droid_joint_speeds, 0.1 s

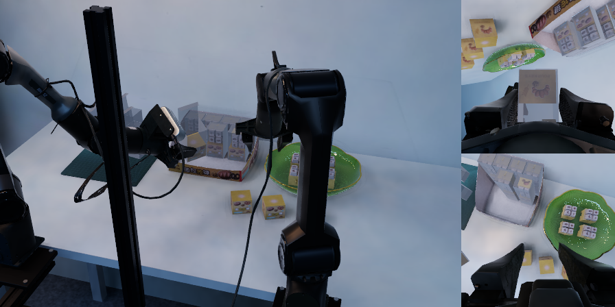R joints 24 94 -64 -6 35 11, 370 -140 146, 42 15 -90, 30 -95 -2, 61. L joints -49 86 -27 -19 -35 29, 283 27 173, 72 -57 -39, 68 67 28, 47. Camera -732 -358 803, 82 23 -52, 26 -96 0

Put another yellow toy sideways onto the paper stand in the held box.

[-0.27, 0.39, -0.29, 0.05, 0.05, -0.06, 0.38, 0.15, 0.11, 0.02, 0.62, -0.06, -1.12, 0.63]
